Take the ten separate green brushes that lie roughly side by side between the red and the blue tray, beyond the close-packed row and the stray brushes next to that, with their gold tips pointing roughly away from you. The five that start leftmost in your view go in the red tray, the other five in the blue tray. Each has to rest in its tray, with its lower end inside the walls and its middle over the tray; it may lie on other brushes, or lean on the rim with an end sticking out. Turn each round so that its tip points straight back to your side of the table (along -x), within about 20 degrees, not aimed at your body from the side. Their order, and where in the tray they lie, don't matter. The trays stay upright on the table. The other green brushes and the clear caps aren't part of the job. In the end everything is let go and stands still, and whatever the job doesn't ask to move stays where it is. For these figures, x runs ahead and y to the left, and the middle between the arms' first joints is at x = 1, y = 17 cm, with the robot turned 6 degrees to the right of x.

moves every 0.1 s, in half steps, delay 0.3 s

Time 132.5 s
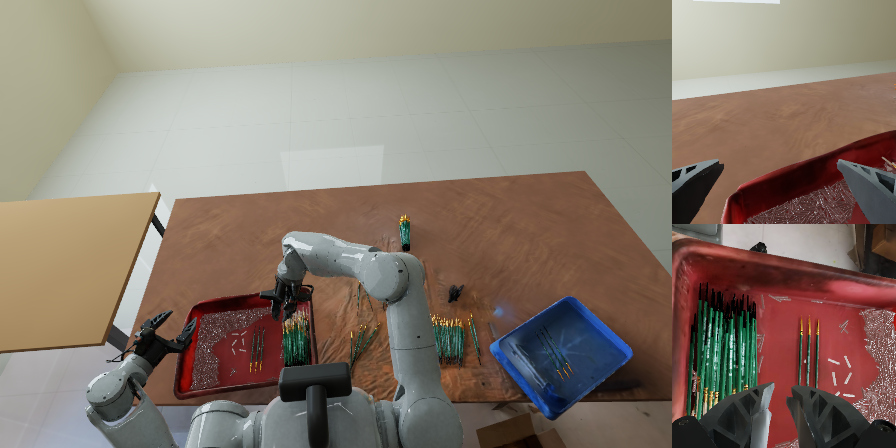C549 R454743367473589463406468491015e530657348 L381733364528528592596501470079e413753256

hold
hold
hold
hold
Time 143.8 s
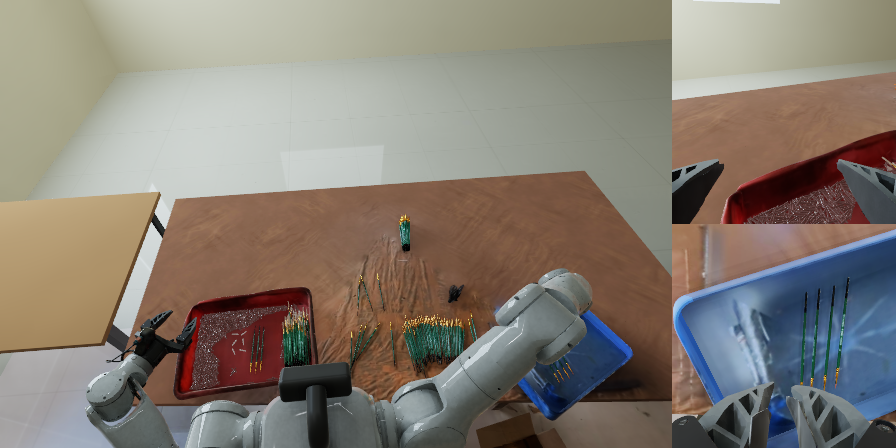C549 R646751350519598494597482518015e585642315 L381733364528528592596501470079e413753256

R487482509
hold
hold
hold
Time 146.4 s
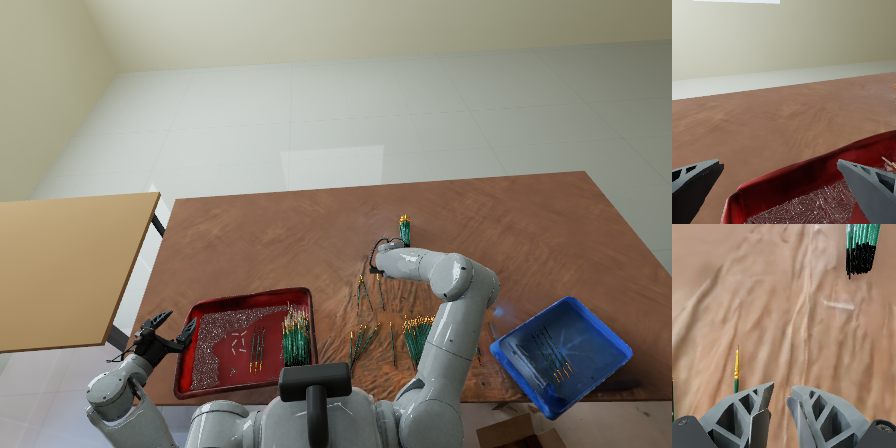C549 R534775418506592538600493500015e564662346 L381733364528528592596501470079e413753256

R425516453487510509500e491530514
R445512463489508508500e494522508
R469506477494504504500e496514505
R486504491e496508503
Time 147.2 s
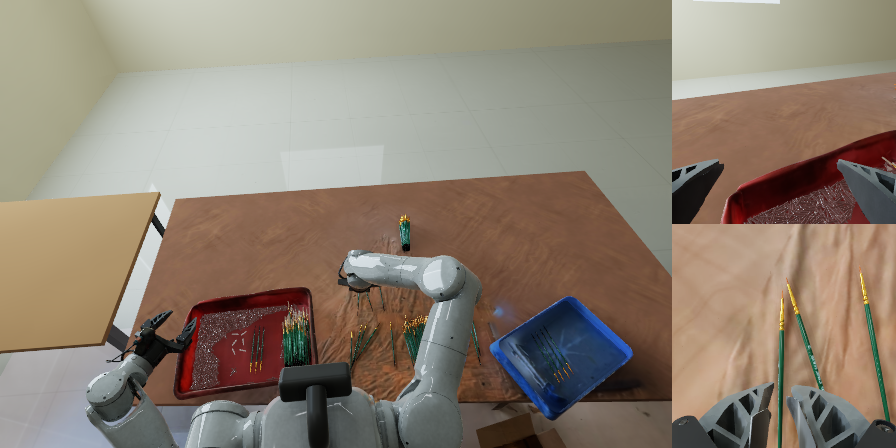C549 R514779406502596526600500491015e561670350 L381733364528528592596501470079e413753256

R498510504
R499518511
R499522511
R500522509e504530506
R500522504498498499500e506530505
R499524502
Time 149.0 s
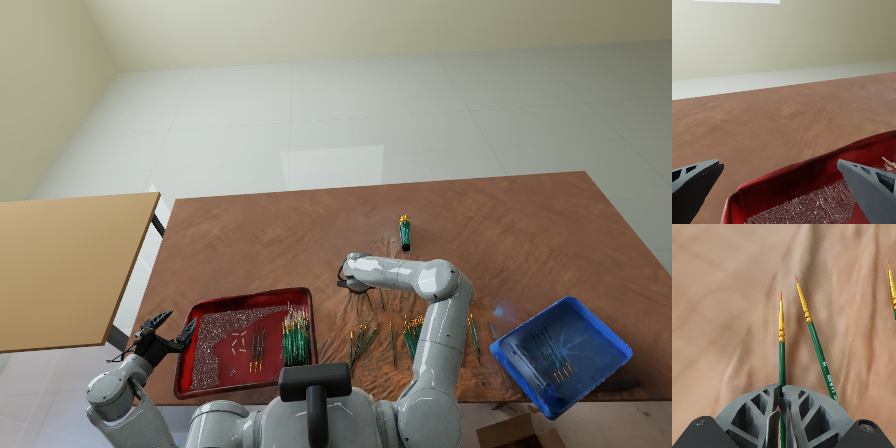C549 R513786409502596526600501491004e560677352 L381733364528528592596501470079e413753256

R504484495
R504460495
R495440497502482501497
R483434499504466502497
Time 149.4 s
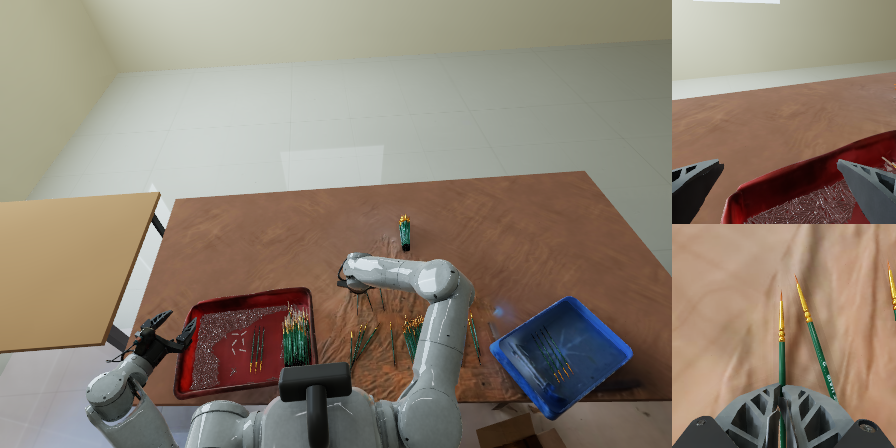C549 R514785408502597525600500491004e561675351 L381733364528528592596501470079e413753256

R474436490502460501497
R468436487502460501497
R461434484502460501497
R457434479502462501497
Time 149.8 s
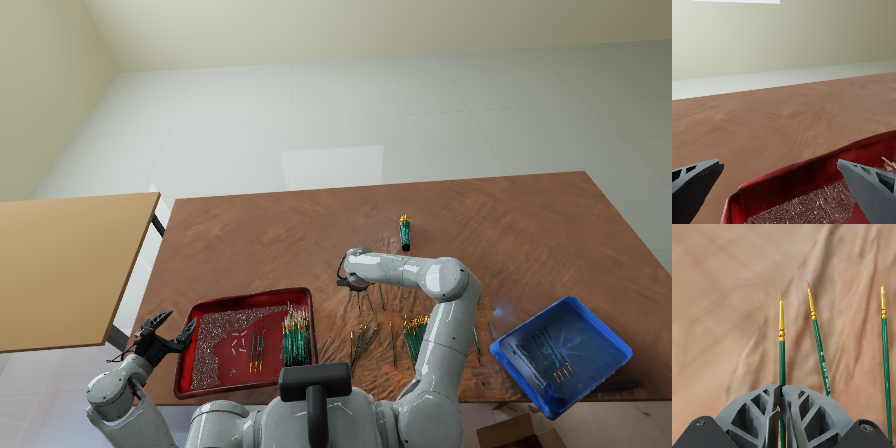C549 R511776406497597525599500511004e563670349 L381733364528528592596501470079e413753256

R453434478502460501497
R453434478502460501497
R453434478502460501497
R453436478504460502497
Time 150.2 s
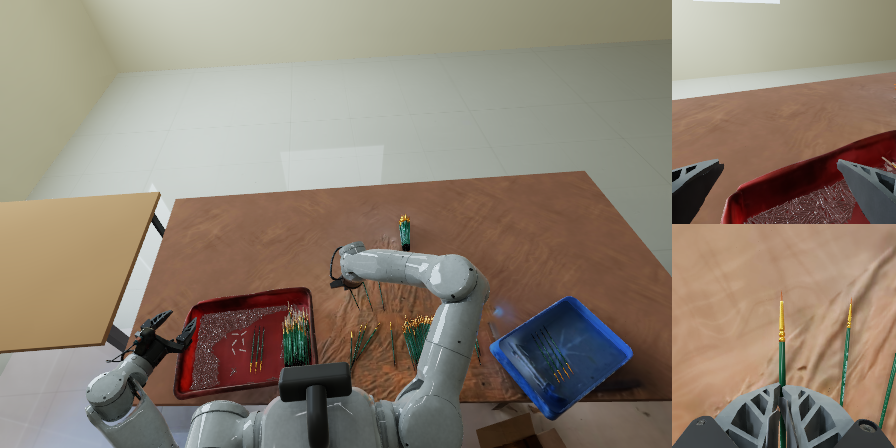C549 R502763401490597522591500542004e564662346 L381733364528528592596501470079e413753256

R470460488504476502497
R488482497502494501497
R501494503
R501496503
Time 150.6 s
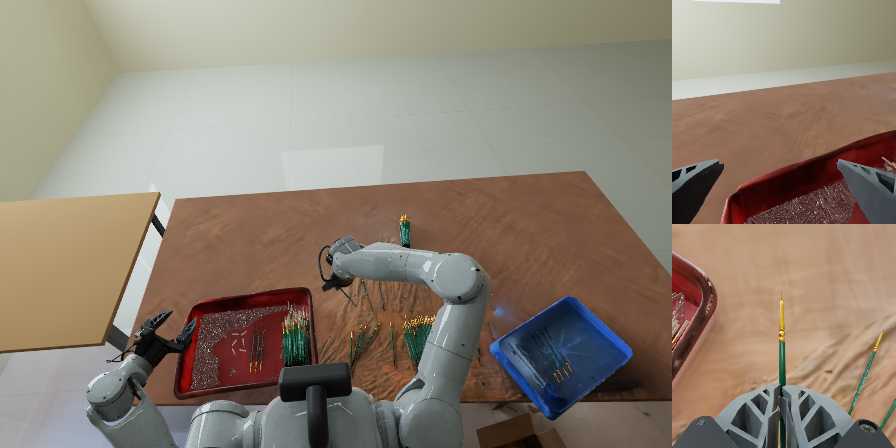C549 R495754397484597521580500560004e564659345 L381733364528528592596501470079e413753256

R499496502
R499496502
R499496502
hold
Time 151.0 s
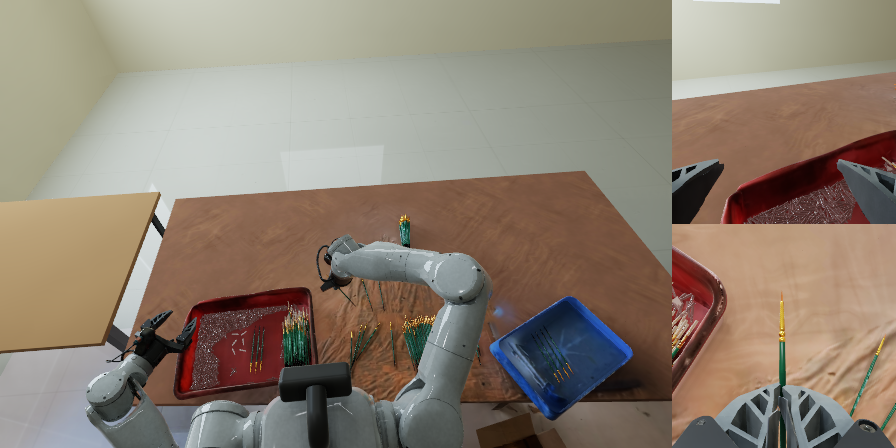C549 R495753397485597521580500560004e564658344 L381733364528528592596501470079e413753256

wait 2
R493498501502496501497e497500501
R467492504505488503497e483494503
R433484506511476505497e463488507
R400478501517462506497e446480507
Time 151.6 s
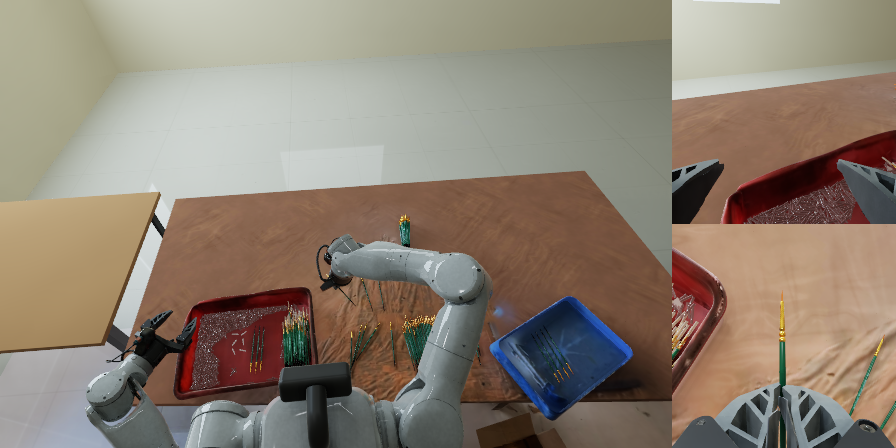C549 R495753397484596521579500561004e563658345 L381733364528528592596501470079e413753256

R376476490522452506497e432476508
R357476470522442506497e420476504
R351482445519432502497e411476500
R355492423516426499497e405476495
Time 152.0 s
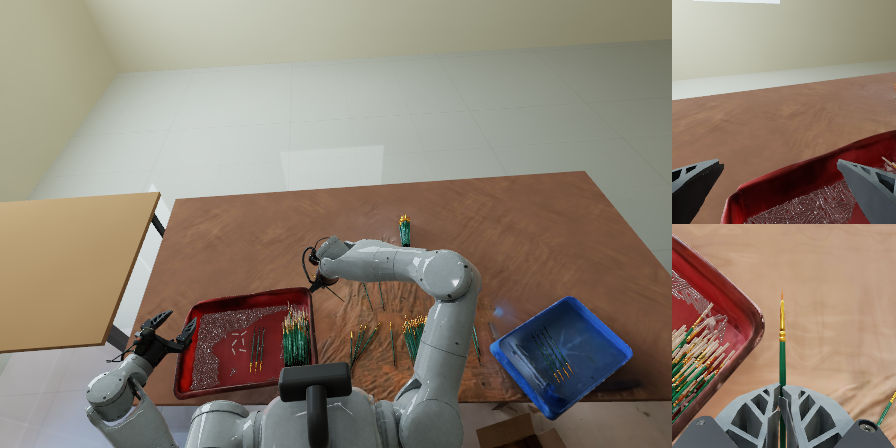C549 R477749397475593526562495578004e554655346 L381733364528528592596501470079e413753256

R369502403513422495497e404480488
R392514391511422490497e408484483
R418524388508428484497e412488480
R444528394504436482497e422492478
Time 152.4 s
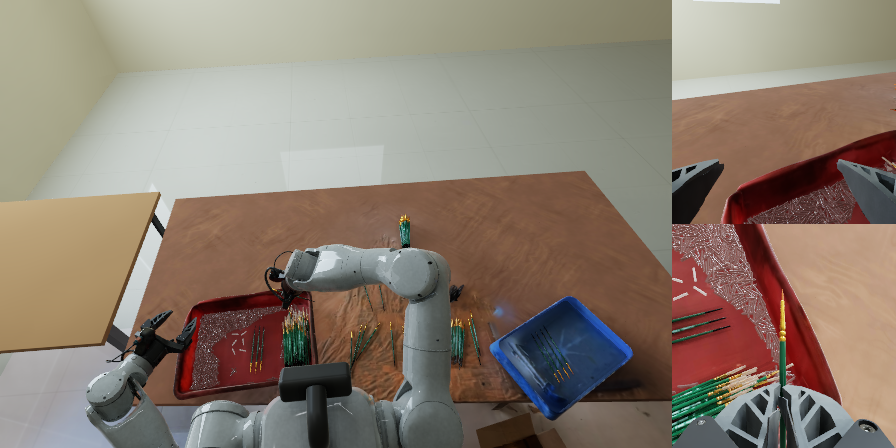C549 R448748382462590520515485598004e536651345 L381733364528528592596501470079e413753256

R464528412503444484497e437494479
R482524436504458486497e453498482
R492514461502476490497e472498489
R497504483502490496497e489500495
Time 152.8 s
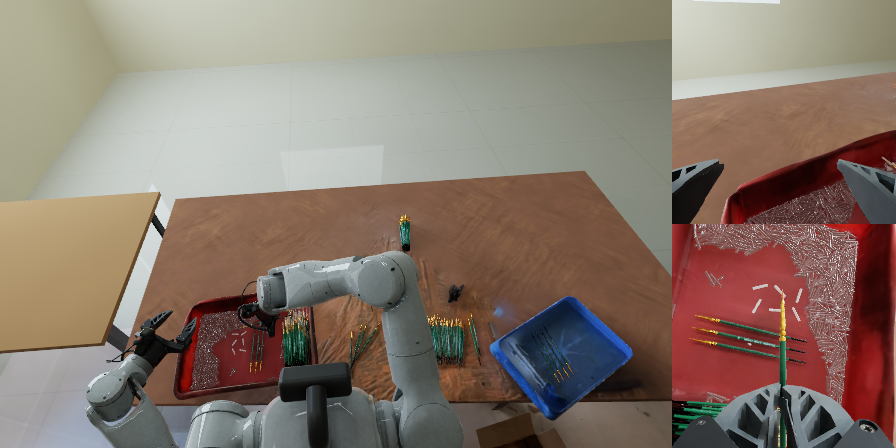C549 R435753361466594506467482593004e522649341 L381733364528528592596501470079e413753256

hold
hold
hold
hold
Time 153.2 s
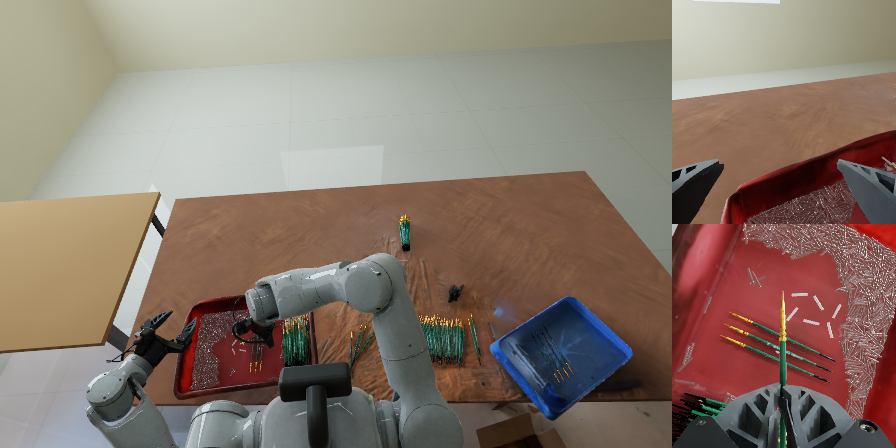C549 R435755357470595504457483588004e517649340 L381733364528528592596501470079e413753256

R498512499500484500497
R500524500500466500497
R504532502498462499497
R504534500498462499497
R502534501498462499497
R503534499499462497497e493536519
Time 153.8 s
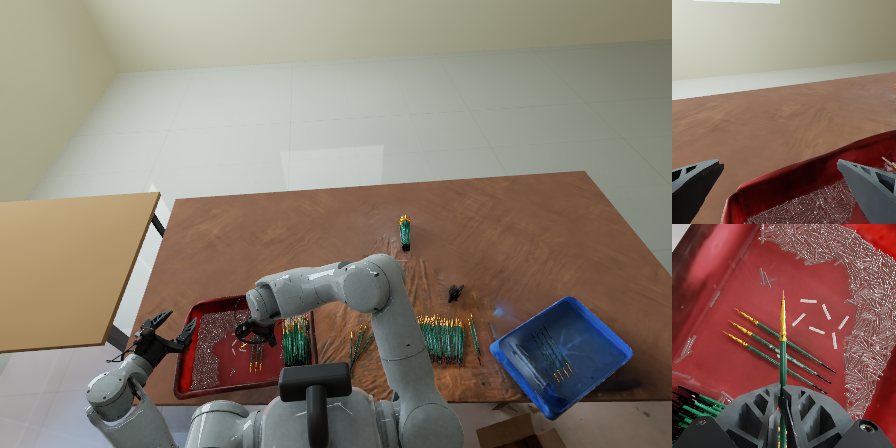C549 R434758356469595498440482578004e516651341 L381733364528528592596501470079e413753256

R502534501501462498497e495538520
R498532495497462501497
R501532498498462499497
R503534499498462499497
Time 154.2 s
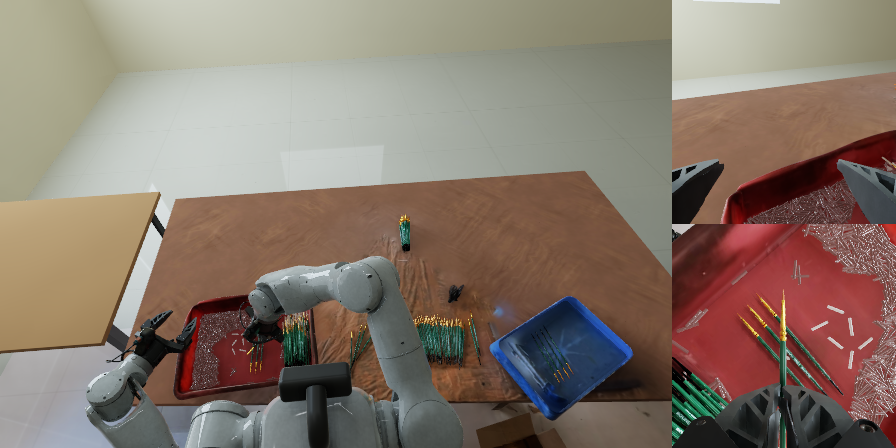C549 R434764356471595489420482557004e513656343 L381733364528528592596501470079e413753256

R502534501500462500497e491542514
R502534501500462500497e491544514
R498532495497462501497
R499532497498462499497
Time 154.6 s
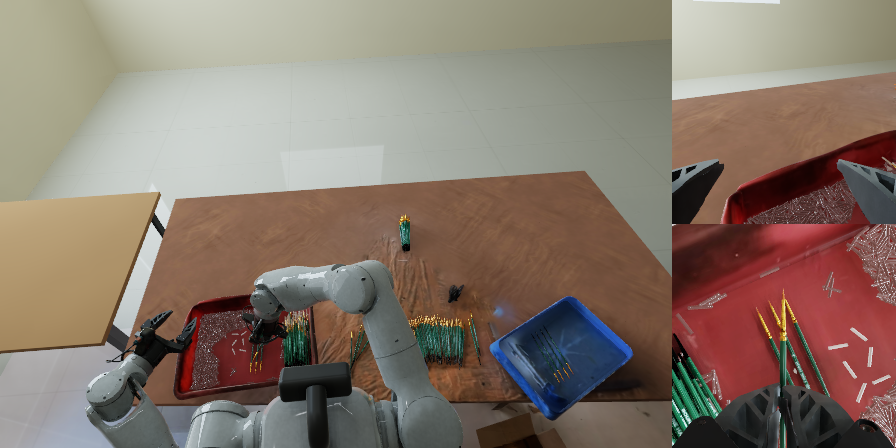C549 R435770357476595482407483531004e511663345 L381733364528528592596501470079e413753256

R503534499499462497497
R500534500501462498497
R500534500500478500497
R501534498
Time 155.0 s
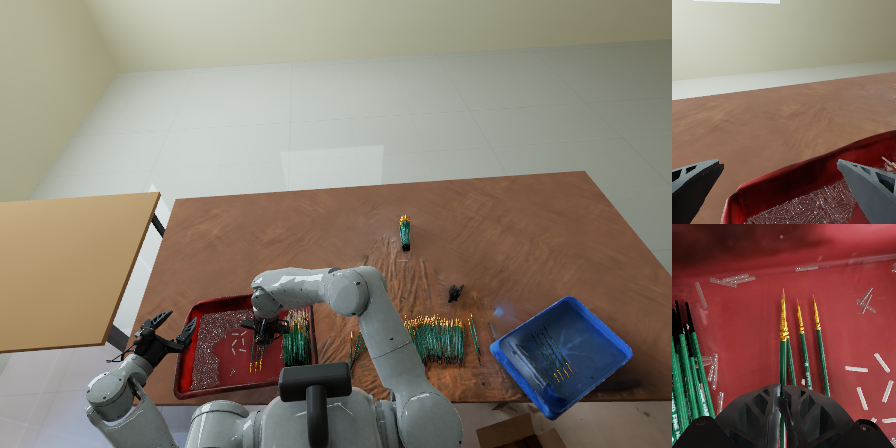C549 R435776356483595474402483500004e507671346 L381733364528528592596501470079e413753256

R503534499
R501534498
R501524498
R502516496
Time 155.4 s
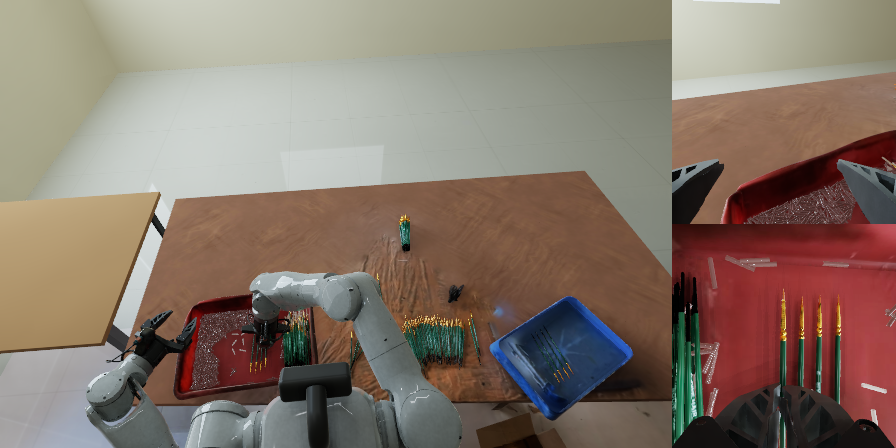C549 R435782356485595473402482494004e505676346 L381733364528528592596501470079e413753256

R501508498500500500514
R501504498500500500513
R501504498500500500510
hold
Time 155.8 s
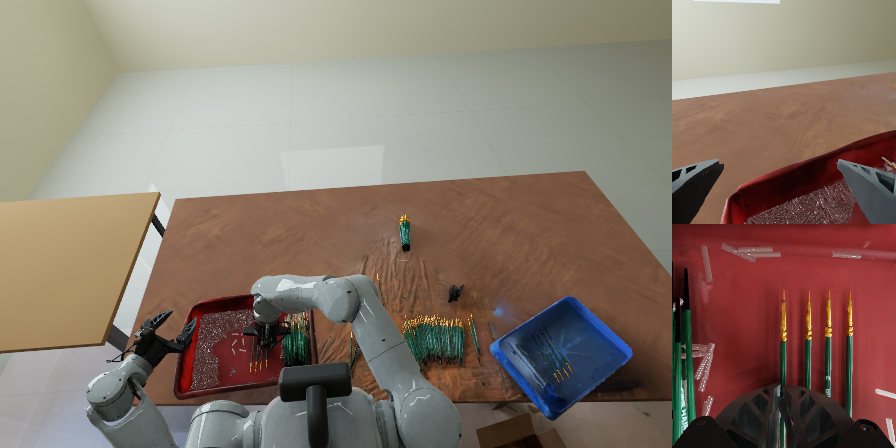C549 R435784356484595473402482494010e504677346 L381733364528528592596501470079e413753256

hold
hold
R500474500
R500446500
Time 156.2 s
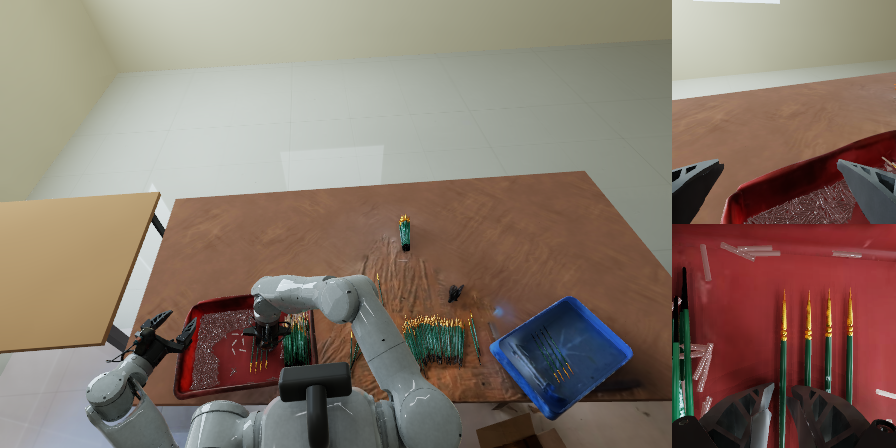C549 R435784356484595473402482494015e505676346 L381733364528528592596501470079e413753256

R506426510
R515424516
R528424520
R537422524e551456509
R547422531e560458509
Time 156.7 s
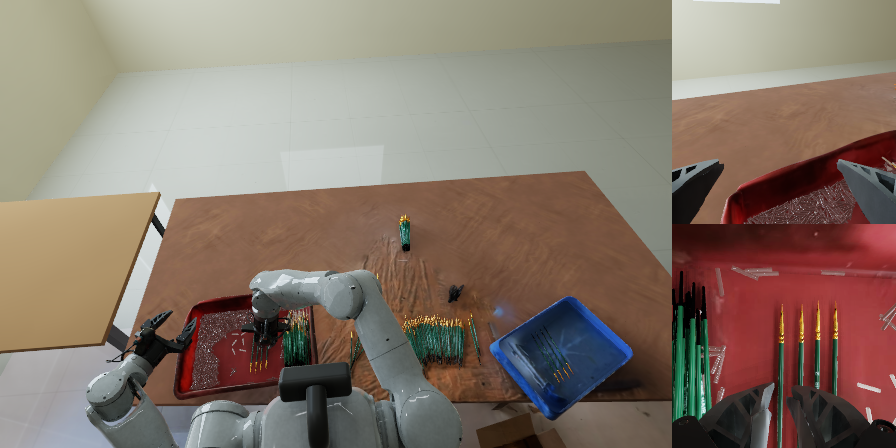C549 R437772357485595473402483494015e510669346 L381733364528528592596501470079e413753256

R547424531
R551424533
R553424534
R553424534
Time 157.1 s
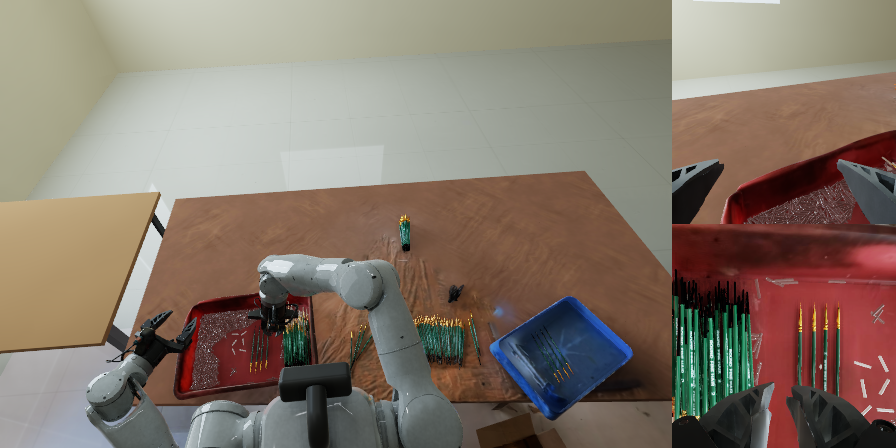C549 R446759361485595473402483494015e518661347 L381733364528528592596501470079e413753256

R551424533
R530452521
R507480508
R499496497
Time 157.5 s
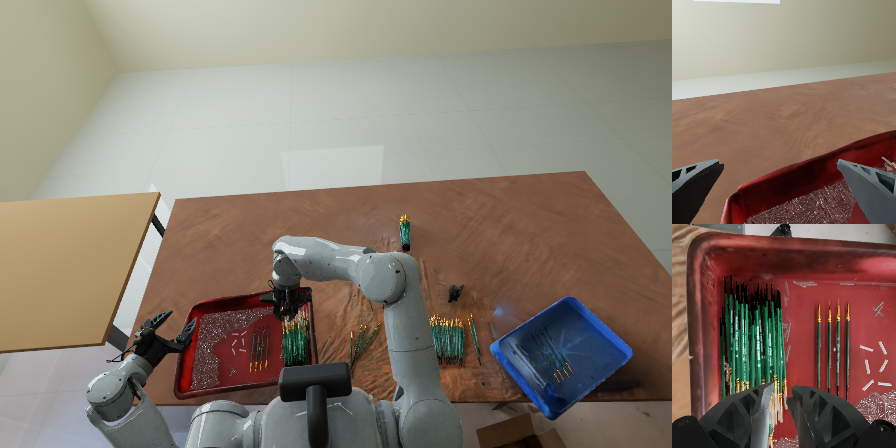C549 R457745368485595473402483494015e527654346 L381733364528528592596501470079e413753256

R498494499
R497494501
R497494501
hold
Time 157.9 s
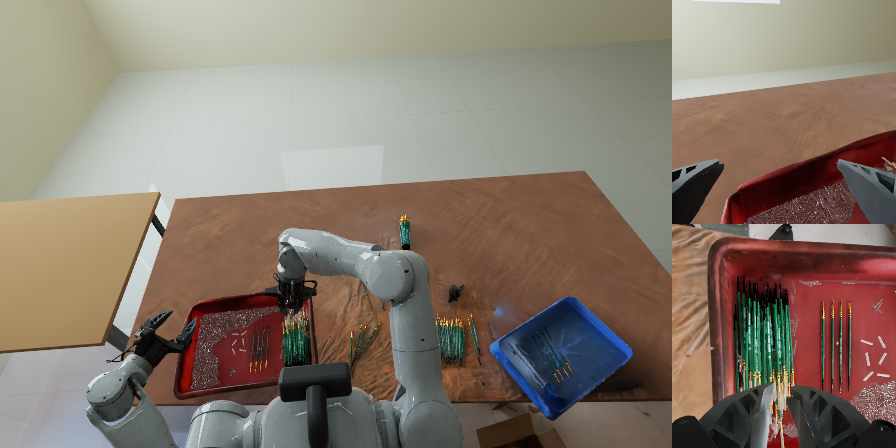C549 R458743369485595473402483494015e530652345 L381733364528528592596501470079e413753256

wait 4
R505506509501502498500e500502500
R520520534507506499500e505504503
R543540564514510498500e513508506
R570558591517512497500e520512509
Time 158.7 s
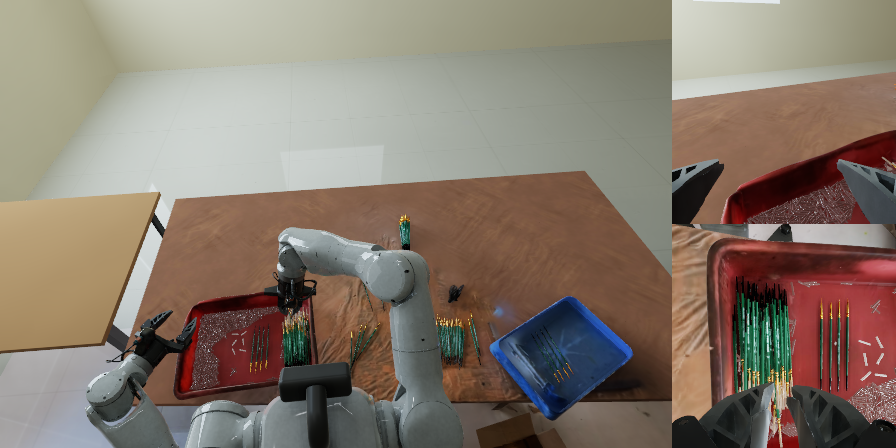C549 R458742369484595474402482494015e530652346 L381733364528528592596501470079e413753256

R594570609522512495500e525516512
R619578618525512494500e532518513
R639580612524510491500e534520512
R658580601521506488500e536522513
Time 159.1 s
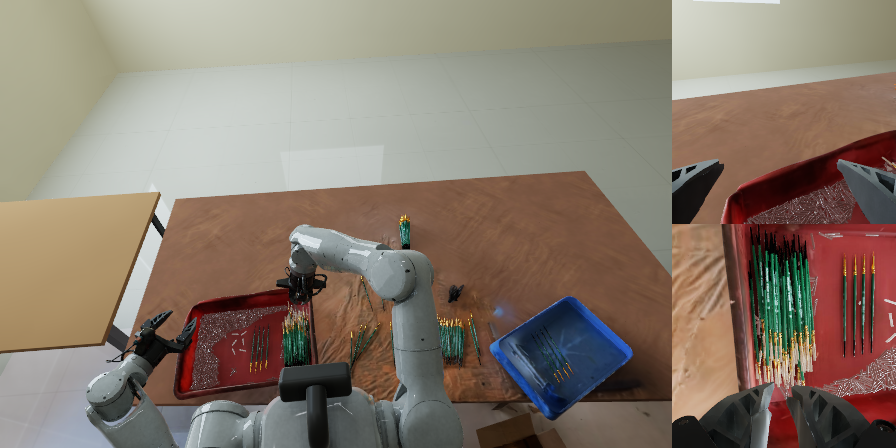C549 R472754390484598491401484498015e534654347 L381733364528528592596501470079e413753256

R666576583518502486500e537522511
R670572563513498486500e536520508
R663566539509494486500e534520507
R650556520504494486500e531518506
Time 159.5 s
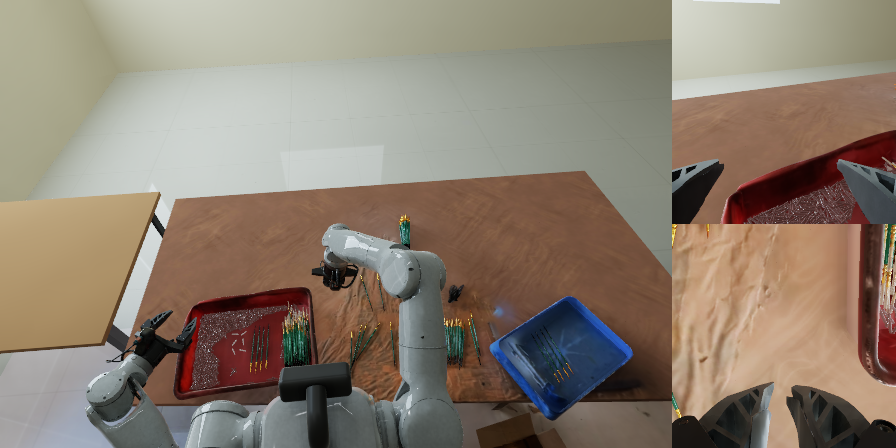C549 R498767408490599505401490498015e540657349 L381733364528528592596501470079e413753256

R625546506501494489500e525514503
R596534499499494493500e519512502
R560522495498498495500e513508502
R526512497e504504502
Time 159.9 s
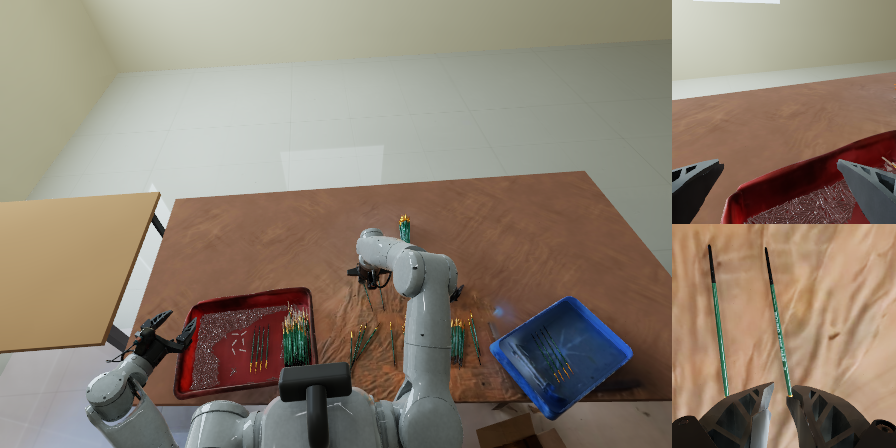C549 R529778414498600509400498492015e546661350 L381733364528528592596501470079e413753256

R507506499
R503504499
R501504498
R501504498
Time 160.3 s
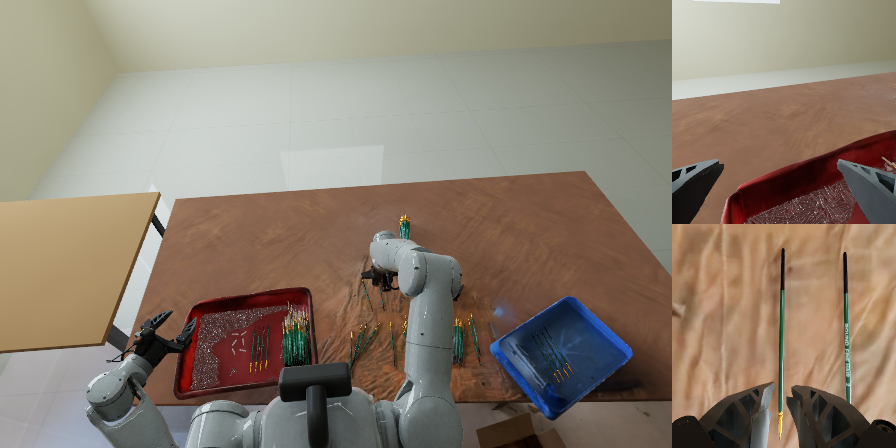C549 R534779414499600509400500492015e548661350 L381733364528528592596501470079e413753256

hold
hold
hold
hold
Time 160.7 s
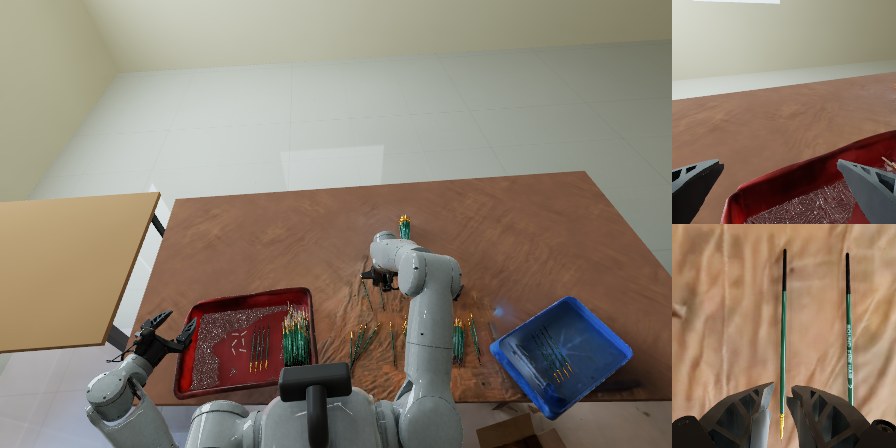C549 R534780413499600508400500492015e548662350 L381733364528528592596501470079e413753256

R500508500
R500518500
R501522498
R501524498
R499520497
R499516497
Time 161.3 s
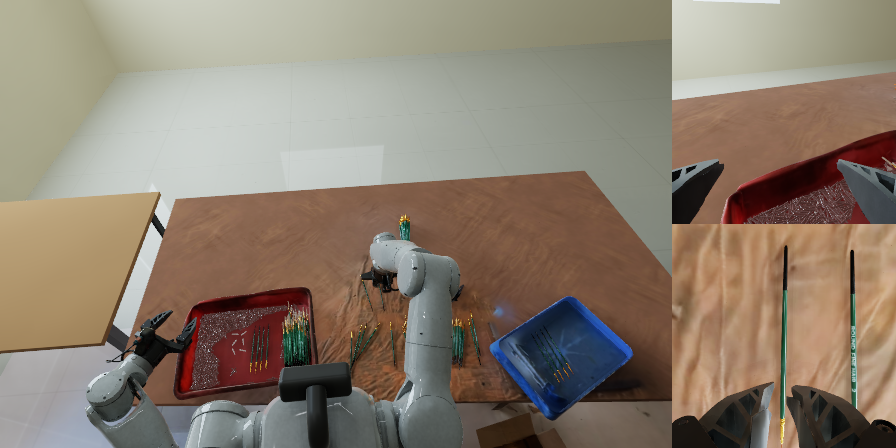C549 R535783414499600509400500492015e547663351 L381733364528528592596501470079e413753256

R498510499
R500508500
R498506499
R498504499
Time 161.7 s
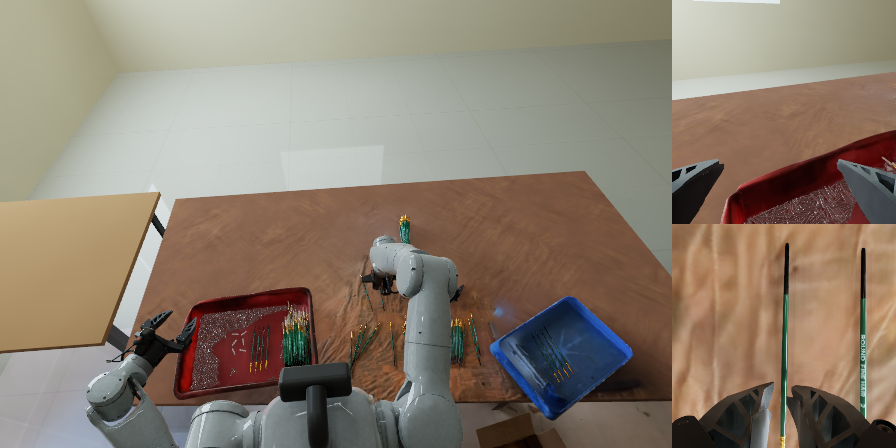C549 R535786413500600508400500492015e547666352 L381733364528528592596501470079e413753256

R497502501500500500485
R499500502500500500485
R498500499500500500494
hold
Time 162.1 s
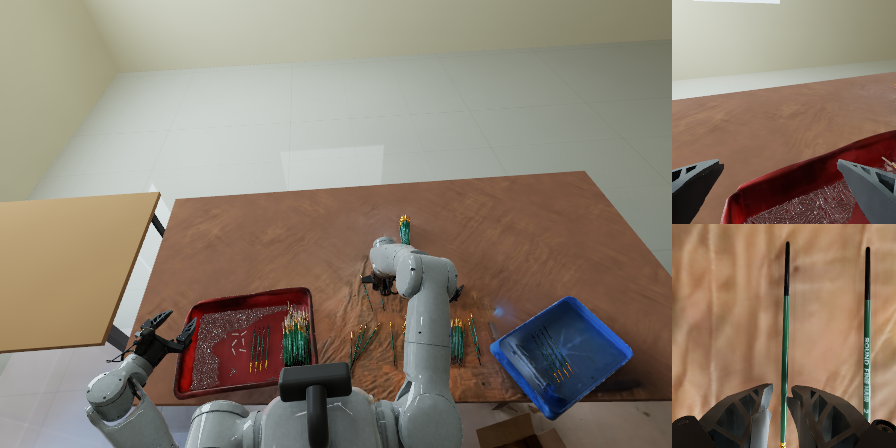C549 R535787413500600509400500492006e547666352 L381733364528528592596501470079e413753256

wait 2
R500472500
R500444500
R509424500502516501497
R520424496502534501497
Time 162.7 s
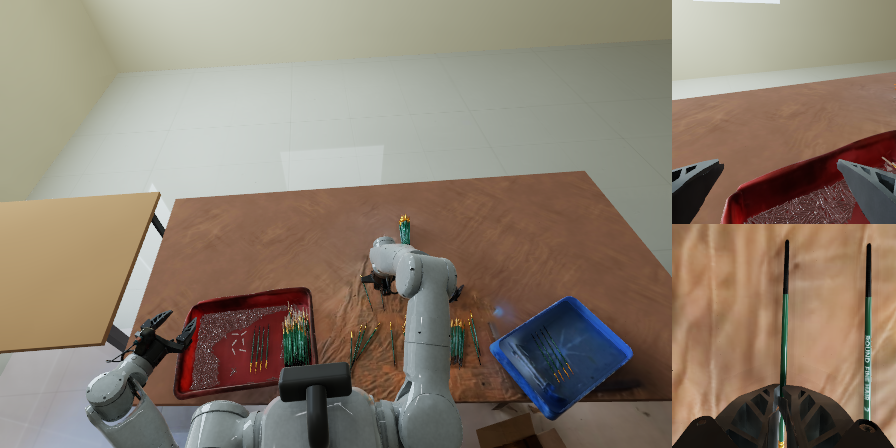C549 R535786413500600508400500492004e547664351 L381733364528528592596501470079e413753256

R535424488500540500497
R543424483503540499497
R552424478503540499497
R557426474500540500497
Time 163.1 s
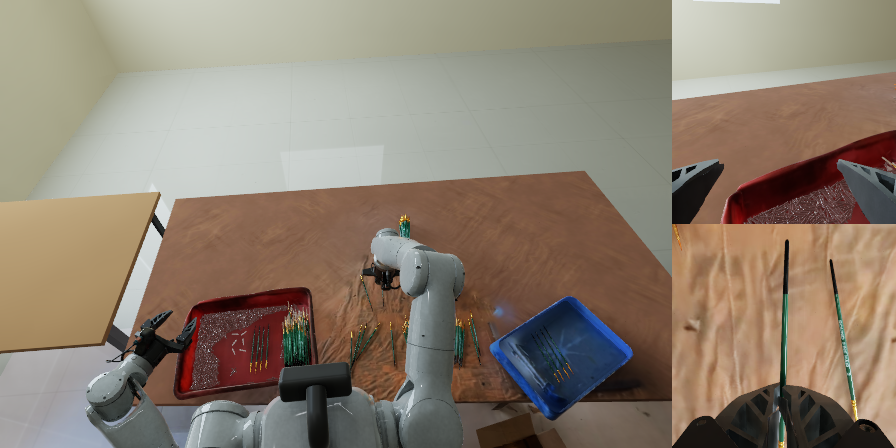C549 R537771411501600508401500511004e549655347 L381733364528528592596501470079e413753256

R558424475502540501497
R558424475503540499497
R558424475503540499497
R558424475503540499497
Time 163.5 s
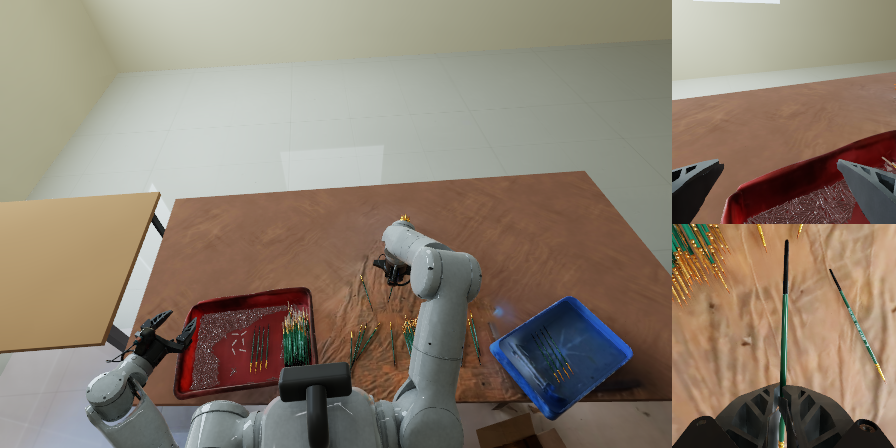C549 R549756405503600507409500542004e552643337 L381733364528528592596501470079e413753256

R535454486502524501497
R514482498502508501497
hold
hold
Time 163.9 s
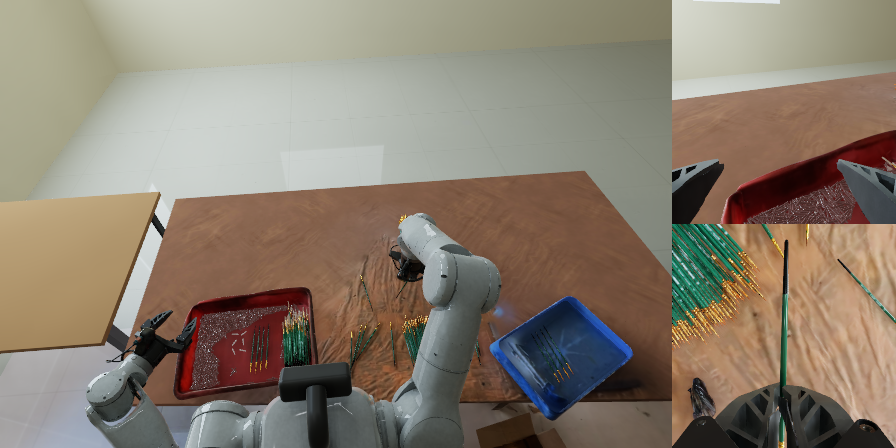C549 R557745401505600507420500560004e555636331 L381733364528528592596501470079e413753256

hold
R513500502502506501497e505500498
R540500508505522504497e519504498
R583504513511546510497e537508493
R630508511515568511497e553512490
